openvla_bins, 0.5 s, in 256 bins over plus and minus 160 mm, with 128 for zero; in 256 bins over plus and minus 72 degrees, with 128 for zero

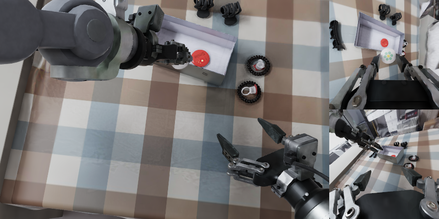R 135 34 602, -44 -59 68, 90 -30 33, 88. L 31 -103 680, 49 -3 87, 87 5 -49, 43. Camera 745, -1 -25 -97

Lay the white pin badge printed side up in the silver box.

145 124 132 109 161 143 255 133 88 200 159 92 136 93
